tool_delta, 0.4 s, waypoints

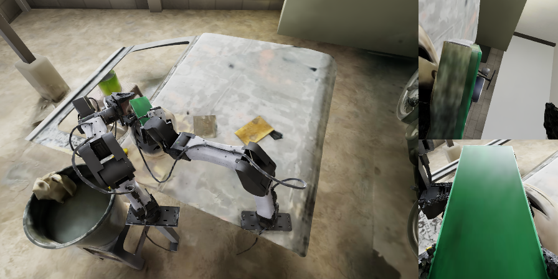R -220 714 500, -51 46 73, 86 18 48, 74. L -301 689 592, 73 14 67, -6 -96 26, 92. Camera 935, 1 85 52, 100 -1 0

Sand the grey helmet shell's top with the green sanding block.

R491506530502495496486 L499471503503501497502
